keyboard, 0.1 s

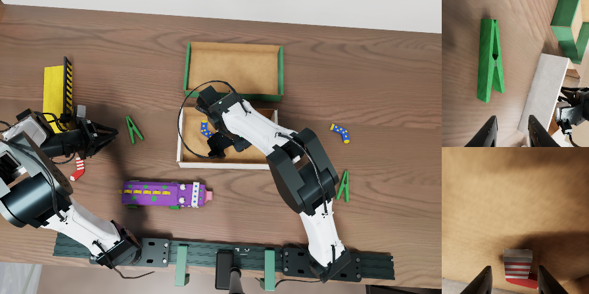R 84 901 329, 34 93 16, -48 3 88, 32. L -290 848 312, 71 58 40, 50 -81 30, 23. Camera 925, 1 95 31, 100 -1 0

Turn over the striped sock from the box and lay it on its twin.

R> f2 x1 L> x1
